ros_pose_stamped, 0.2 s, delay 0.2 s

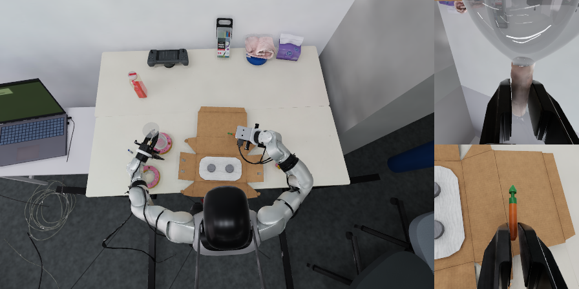R 348 -81 153, 36 59 -72, 93 -26 25, 7. L 383 276 133, 90 -43 6, 43 90 -3, 14. Camera 34 27 1016, 31 -1 -95, -4 -100 0
right_pose: {position: {x: 0.3476, y: -0.0807, z: 0.1526}, orientation: {x: -0.712, y: -0.596, z: -0.351, w: 0.120}}
right_gripper: {position: 0.0068}
left_pose: {position: {x: 0.3830, y: 0.2757, z: 0.1334}, orientation: {x: 0.142, y: 0.672, z: -0.171, w: 0.706}}
left_gripper: {position: 0.0136}

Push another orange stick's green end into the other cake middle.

right_pose: {position: {x: 0.3521, y: -0.0826, z: 0.1562}, orientation: {x: -0.716, y: -0.588, z: -0.356, w: 0.116}}
right_gripper: {position: 0.0000}
left_pose: {position: {x: 0.3815, y: 0.2745, z: 0.1276}, orientation: {x: 0.142, y: 0.680, z: -0.175, w: 0.698}}
left_gripper: {position: 0.0000}
